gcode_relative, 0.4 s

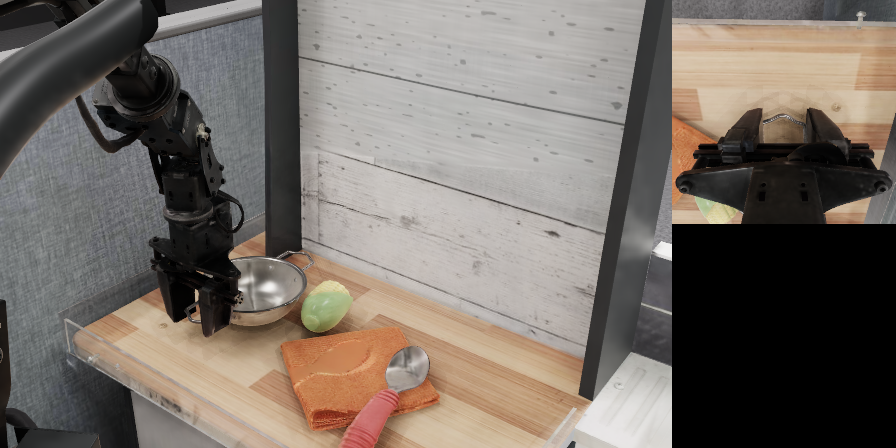R 259 147 33, 0 0 -100, -1 100 0, 36. Camera -112 -297 403, 70 55 -45, 62 -78 0

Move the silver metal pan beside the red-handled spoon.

G91 G1 X3.8 Y-33.0 Z33.7 A0.2 B-0.3 C0.9 S20.9
